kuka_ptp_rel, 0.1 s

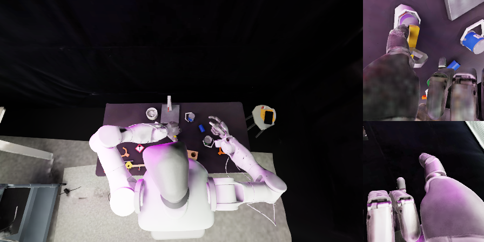R joints 7 -71 55 107 -7 -1 24, 432 -233 258, 35 86 38, -82 9 56, 48, tips -46 -68 196, -43 -131 201, -24 -81 96, -2 -80 90, 17 -88 80. L joints 114 -26 -51 104 -129 -11 -8, 426 19 110, 42 4 -90, 31 -95 11, 78, tips -52 55 188, -54 151 194, -24 86 93, -4 87 86, 15 92 76. Camera 41 -14 1267, 36 -2 -93, -3 -100 2

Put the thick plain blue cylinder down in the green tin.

R: GRIP(50.0)
L: PTP_REL {A1 1.38, A2 -0.59, A3 0.20, A4 1.31, A5 0.66, A6 0.58, A7 0.46}
L: GRIP(80.3)
